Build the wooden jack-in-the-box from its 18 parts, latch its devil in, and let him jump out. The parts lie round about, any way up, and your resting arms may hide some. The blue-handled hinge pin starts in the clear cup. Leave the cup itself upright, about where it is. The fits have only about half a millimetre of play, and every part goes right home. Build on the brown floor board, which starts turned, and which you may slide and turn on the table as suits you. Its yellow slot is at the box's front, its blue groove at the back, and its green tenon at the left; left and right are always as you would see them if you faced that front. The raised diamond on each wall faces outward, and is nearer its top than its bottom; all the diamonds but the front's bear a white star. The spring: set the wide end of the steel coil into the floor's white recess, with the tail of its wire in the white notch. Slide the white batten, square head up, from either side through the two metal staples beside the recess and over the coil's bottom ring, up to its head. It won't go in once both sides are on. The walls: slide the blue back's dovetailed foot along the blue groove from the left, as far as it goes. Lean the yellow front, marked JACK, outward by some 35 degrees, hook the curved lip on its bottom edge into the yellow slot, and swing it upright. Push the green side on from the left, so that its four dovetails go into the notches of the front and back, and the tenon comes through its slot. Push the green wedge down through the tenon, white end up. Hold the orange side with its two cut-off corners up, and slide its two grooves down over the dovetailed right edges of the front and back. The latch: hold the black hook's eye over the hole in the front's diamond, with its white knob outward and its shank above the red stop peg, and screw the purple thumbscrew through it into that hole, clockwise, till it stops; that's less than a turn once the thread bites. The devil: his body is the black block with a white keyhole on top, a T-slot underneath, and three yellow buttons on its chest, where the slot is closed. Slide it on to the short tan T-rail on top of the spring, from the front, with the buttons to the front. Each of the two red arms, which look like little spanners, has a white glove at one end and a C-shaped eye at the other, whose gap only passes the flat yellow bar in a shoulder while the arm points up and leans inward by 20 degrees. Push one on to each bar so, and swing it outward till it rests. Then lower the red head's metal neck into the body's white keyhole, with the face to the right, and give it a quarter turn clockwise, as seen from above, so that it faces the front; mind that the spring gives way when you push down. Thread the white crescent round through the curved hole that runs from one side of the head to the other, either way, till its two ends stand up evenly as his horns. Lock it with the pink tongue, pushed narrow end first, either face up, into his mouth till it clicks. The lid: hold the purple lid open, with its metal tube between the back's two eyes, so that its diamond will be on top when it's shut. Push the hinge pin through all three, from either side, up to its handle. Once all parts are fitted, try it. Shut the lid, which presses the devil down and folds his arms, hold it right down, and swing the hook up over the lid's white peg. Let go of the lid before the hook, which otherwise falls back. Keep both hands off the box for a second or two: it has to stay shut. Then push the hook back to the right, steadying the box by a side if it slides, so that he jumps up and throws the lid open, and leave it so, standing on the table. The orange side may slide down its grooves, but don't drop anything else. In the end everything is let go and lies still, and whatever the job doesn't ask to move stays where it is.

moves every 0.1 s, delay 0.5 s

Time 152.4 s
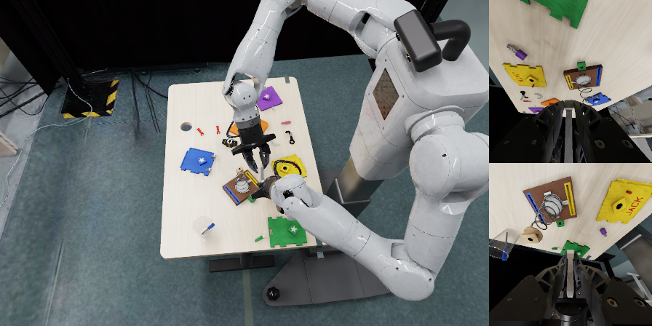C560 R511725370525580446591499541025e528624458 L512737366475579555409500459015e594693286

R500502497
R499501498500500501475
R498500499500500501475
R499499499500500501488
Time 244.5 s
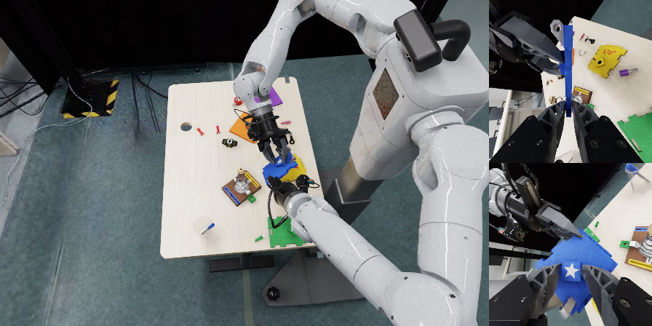C560 R526719374533561428437571531039e543639476 L517724361467562571564570469008e571639257

R472499511504503507461 L497519490508488493493
R465503507505504508461 L497519491509489493493
R472504504504503507476 L499516493506492494493
R471503502504502507495 L499513494505493494493
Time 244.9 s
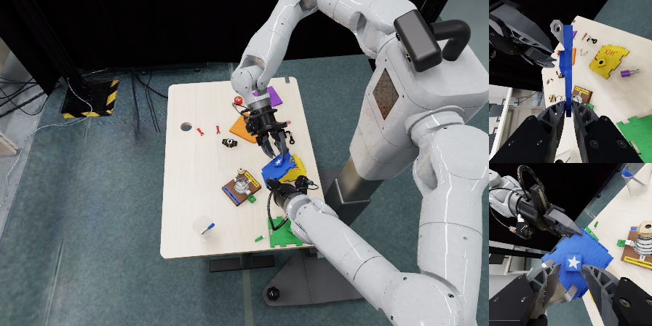C560 R524715378533561428437571531039e544638478 L516725361465560572567570474008e572640257

R466503502505503508500 L498512495507492494493
R461502501505503508500 L497514493507492494493
R476501501503502505500 L499510495504495496493
R475502501503502506500 L498509496505495496493
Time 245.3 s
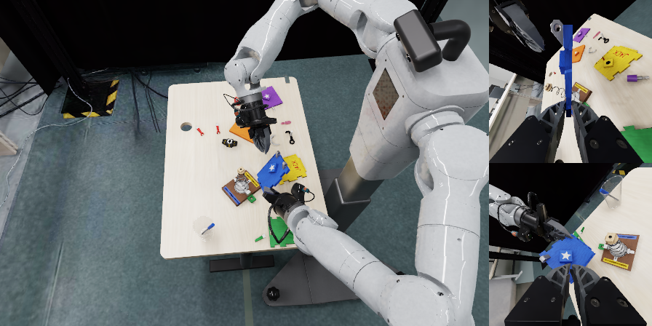C560 R513715383524568431432563538003e544636478 L514732357459555573575565493008e572644258

R469504502504503507500e490494490 L497511496507493495493
R462504501505504508500e487494487 L497515493507492494493
R468515502505503507500 L497516492509491493493
R474524501504502506500 L496517491510491493493
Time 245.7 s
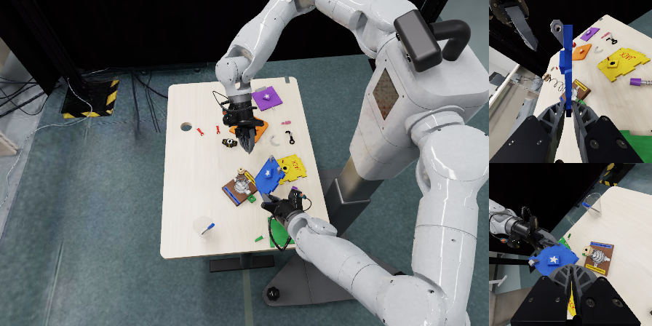C560 R501716383515574434427553544000e541635475 L513736355456552573580559507008e572647258

R485524502503502503500 L498515493507493495493
R493528502502501502500 L498513494507494495493
R497534502 L497512495508494494493
R500541502 L497514493508494494493
